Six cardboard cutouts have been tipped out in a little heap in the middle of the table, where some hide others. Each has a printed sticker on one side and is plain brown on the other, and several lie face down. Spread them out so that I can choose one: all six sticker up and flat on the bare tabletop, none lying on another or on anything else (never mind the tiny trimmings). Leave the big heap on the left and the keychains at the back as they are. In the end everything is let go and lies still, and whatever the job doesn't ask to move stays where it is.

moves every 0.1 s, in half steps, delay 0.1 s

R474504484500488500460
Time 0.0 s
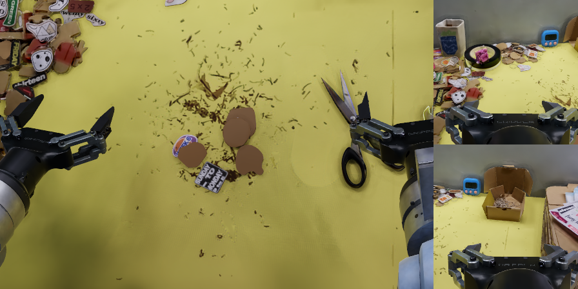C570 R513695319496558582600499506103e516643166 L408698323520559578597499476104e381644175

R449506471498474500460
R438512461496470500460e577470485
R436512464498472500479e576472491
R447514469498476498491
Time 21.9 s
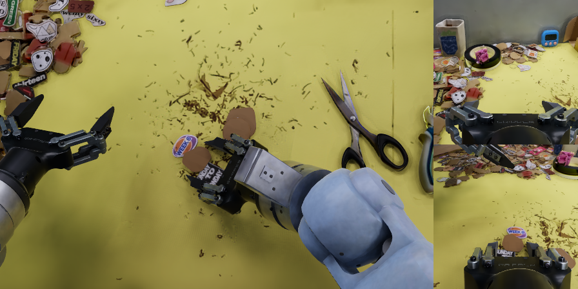C570 R441719306431561539549500587049e540648202 L408698323520559578597499476104e381644175

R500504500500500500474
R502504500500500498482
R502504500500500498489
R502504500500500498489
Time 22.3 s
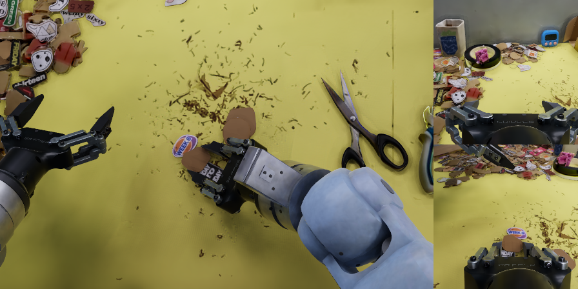C570 R441719306431561539549500587035e539648202 L408698323520559578597499476104e381644175

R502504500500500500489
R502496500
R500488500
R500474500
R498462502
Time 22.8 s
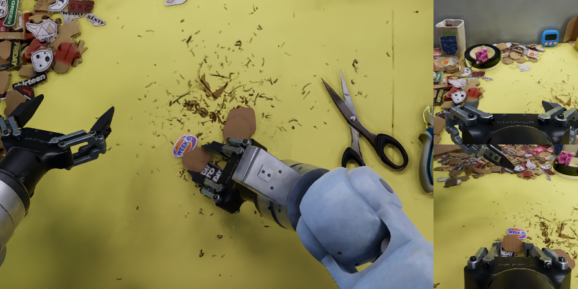C570 R441718306431562538549500587035e540648202 L408698323520559578597499476104e381644175

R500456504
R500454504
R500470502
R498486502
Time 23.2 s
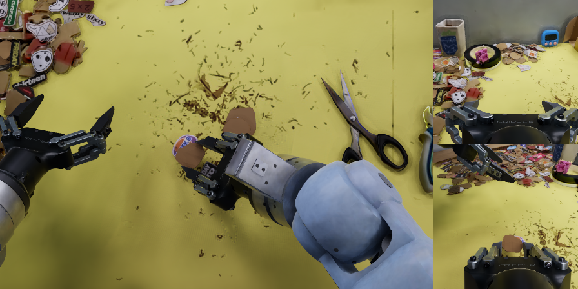C570 R441711306431562538548500587035e541647202 L408698323520559578597499476104e381644175

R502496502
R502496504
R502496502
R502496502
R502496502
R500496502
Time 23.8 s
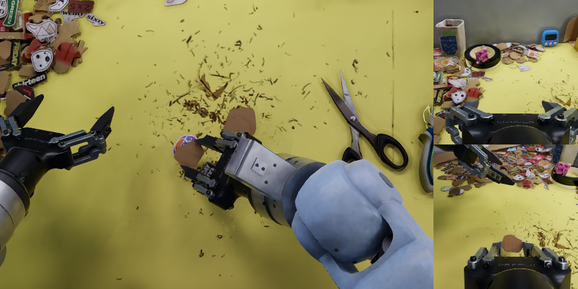C570 R441711306431562538549500587035e541647202 L408698323520559578597499476104e381644175

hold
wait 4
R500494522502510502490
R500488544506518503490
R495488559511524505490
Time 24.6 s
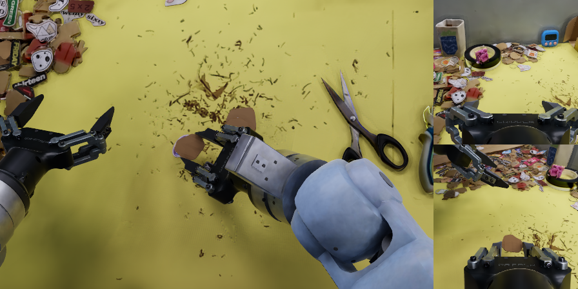C570 R441709311433559544554498584035e539648201 L408698323520559578597499476104e381644175

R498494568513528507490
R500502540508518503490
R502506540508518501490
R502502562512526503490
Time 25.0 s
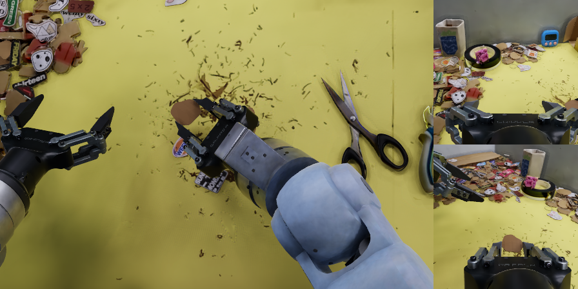C570 R441707321439554558566494575035e532651199 L408698323520559578597499476104e381644175

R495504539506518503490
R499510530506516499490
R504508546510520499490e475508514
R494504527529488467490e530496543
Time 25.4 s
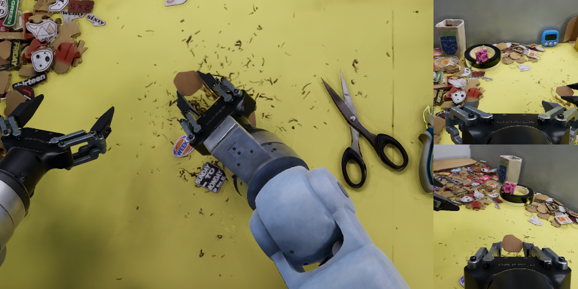C570 R442707331448548571577490563035e526653200 L408698323520559578597499476104e381644175

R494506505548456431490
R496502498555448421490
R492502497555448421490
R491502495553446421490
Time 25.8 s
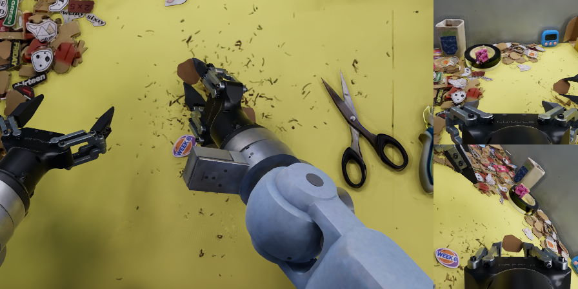C570 R441707333451547573540437567035e537650211 L408698323520559578597499476104e381644175

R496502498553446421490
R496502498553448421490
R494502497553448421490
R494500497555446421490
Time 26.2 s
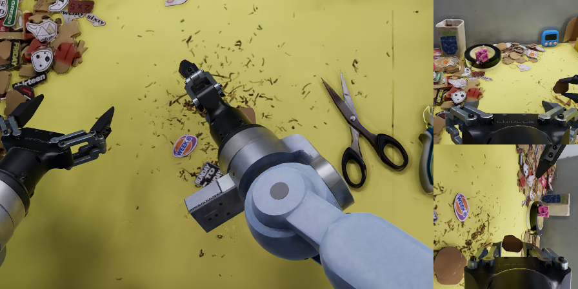C570 R441708333450547573461413530035e548641229 L408698323520559578597499476104e381644175

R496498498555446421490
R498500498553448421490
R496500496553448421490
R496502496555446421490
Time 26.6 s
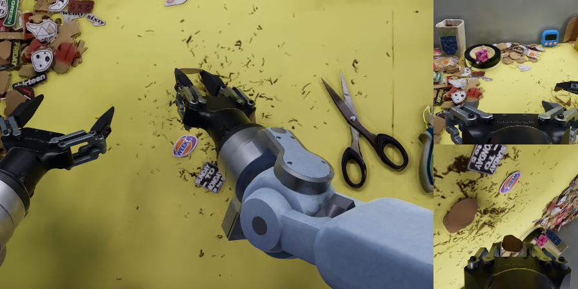C570 R441708333450547573419444481035e553634241 L408698323520559578597499476104e381644175

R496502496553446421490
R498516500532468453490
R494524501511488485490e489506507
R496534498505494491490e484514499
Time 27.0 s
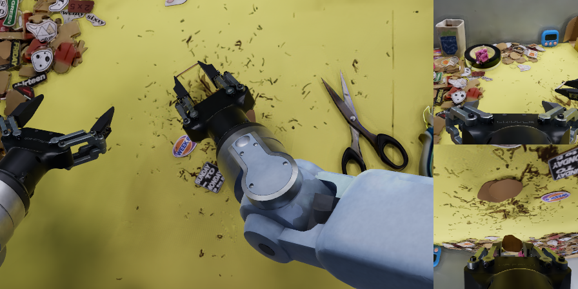C570 R440709333450547572416492446035e553629251 L408698323520559578597499476104e381644175

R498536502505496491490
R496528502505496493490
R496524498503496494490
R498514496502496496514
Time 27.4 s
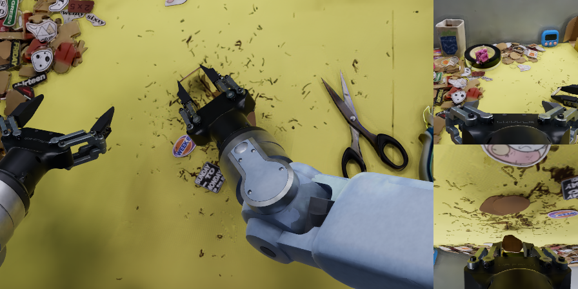C570 R440714334450547573417499444035e550631251 L408698323520559578597499476104e381644175

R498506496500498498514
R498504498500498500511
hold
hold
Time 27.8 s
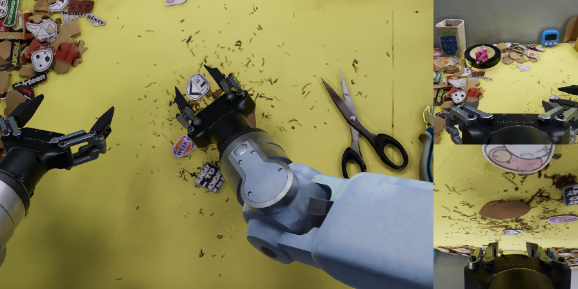C570 R440716334450547572418500443047e549631252 L408698323520559578597499476104e381644175

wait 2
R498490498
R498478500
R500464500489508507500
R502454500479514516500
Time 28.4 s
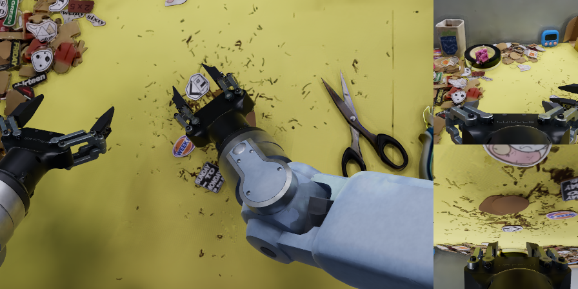C570 R440714333450548572417498444048e550630252 L408698323520559578597499476104e381644175

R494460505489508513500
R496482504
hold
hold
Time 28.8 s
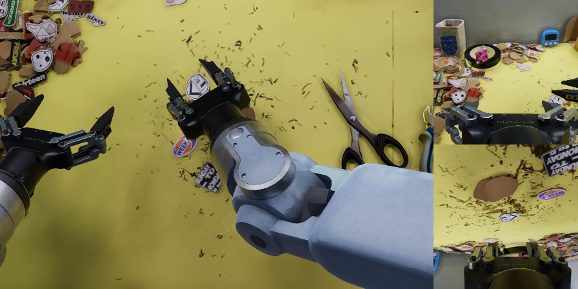C570 R439708334450550571415489448048e552629250 L408698323520559578597499476104e381644175

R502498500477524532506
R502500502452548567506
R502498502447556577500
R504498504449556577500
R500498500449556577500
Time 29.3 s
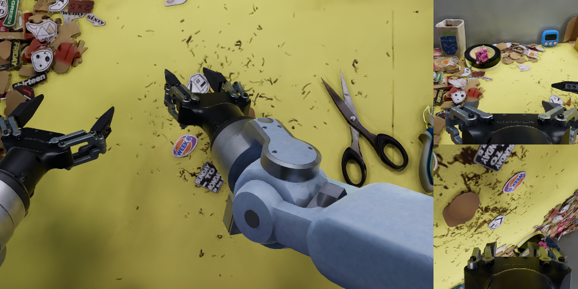C570 R439708334450550570427432496053e551636240 L408698323520559578597499476104e381644175

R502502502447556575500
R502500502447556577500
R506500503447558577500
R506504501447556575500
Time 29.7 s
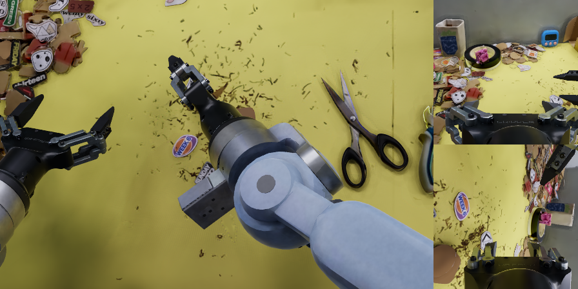C570 R439707334450550571476414544053e546643227 L408698323520559578597499476104e381644175

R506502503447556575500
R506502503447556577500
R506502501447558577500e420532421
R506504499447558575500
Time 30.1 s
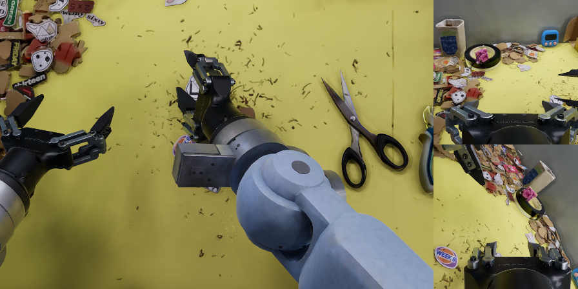C570 R439707334450550571553452570053e532651211 L408698323520559578597499476104e381644175

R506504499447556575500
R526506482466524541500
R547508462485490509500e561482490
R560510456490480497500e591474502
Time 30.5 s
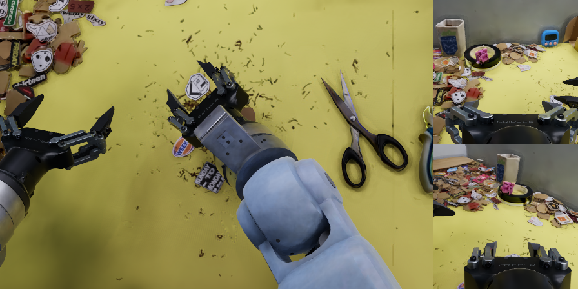C570 R442708331447551568576492565053e523653201 L408698323520559578597499476104e381644175

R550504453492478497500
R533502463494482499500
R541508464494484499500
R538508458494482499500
